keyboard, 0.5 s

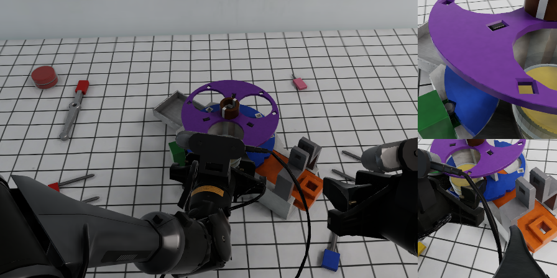R 156 386 244, -37 53 76, 93 19 31, 42. L 16 500 377, 18 39 90, 98 1 -19, 56. Camera 581, -2 77 63, 100 2 0

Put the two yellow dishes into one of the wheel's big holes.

L> f2 w5 x40
